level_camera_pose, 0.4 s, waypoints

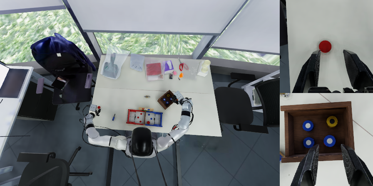R 318 1008 291, -36 83 43, 79 2 61, 34. L -372 1077 211, 15 75 64, 98 -1 -22, 37. Camera 1122, 1 95 32, 100 -1 0
R579752323464583543579502561034 L407769303515575564598499478037

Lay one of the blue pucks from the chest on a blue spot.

R578763325465584542579502561034 L407769303515575564598499478036
